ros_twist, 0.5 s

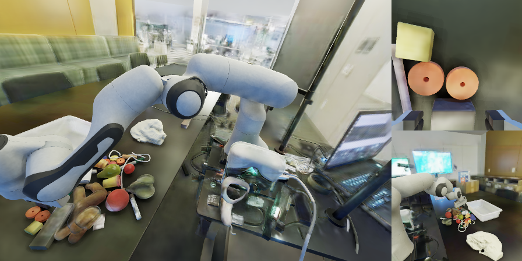R 615 463 36, 14 -13 -98, 97 19 12, 59. Camera 99 640 587, 16 -83 -54, -95 -28 14

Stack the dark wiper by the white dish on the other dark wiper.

twist: {linear: {x: -0.003, y: -0.007, z: -0.017}, angular: {x: 0.00, y: 0.00, z: 0.00}}
gripper: {position: 0.059}
